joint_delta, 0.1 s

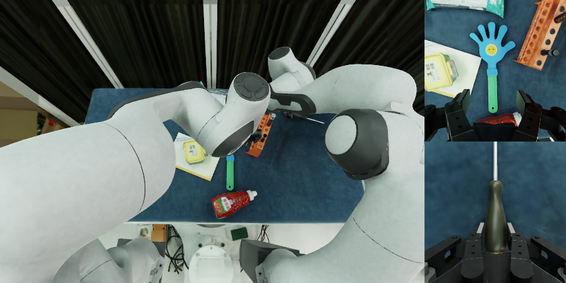R joints -15 46 19 -96 -46 121 90, 630 -312 26, -13 -41 -90, -97 26 3, 28. L joints -42 -3 3 -138 4 138 -85, 393 -54 212, 7 -1 -100, -2 -100 1, 62. Camera 118 6 872, 38 2 -93, 7 -100 0

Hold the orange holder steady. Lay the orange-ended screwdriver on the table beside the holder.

R501503490506484504501472 L501510499506499502505501
